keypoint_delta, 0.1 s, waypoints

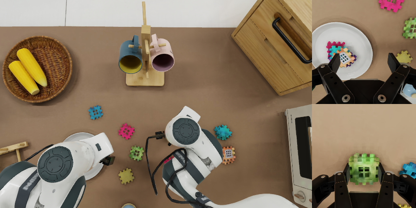R 71 896 15, -2 100 0, 98 2 17, 53. L -208 795 -57, -2 100 -1, 95 2 -30, 87. Camera 911, 1 99 15, 100 -1 0

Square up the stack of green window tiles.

R500500500478500495524500505 L501501499503500500495499503
